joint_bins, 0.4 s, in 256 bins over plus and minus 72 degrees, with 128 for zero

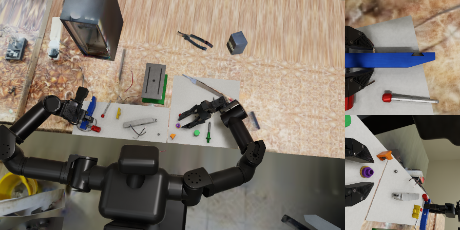R joints -60 -62 75 -88 -48 -17 86, 346 -154 34, -43 79 -44, 87 49 1, 39. L joints 0 101 0 -119 148 65 52, 307 367 18, 9 0 -100, -18 -98 -2, 41. Camera -20 -146 1445, 28 3 -96, 13 -99 0

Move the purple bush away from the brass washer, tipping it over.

129 128 128 126 129 128 126 95 128 128 128 128 128 128 128 103
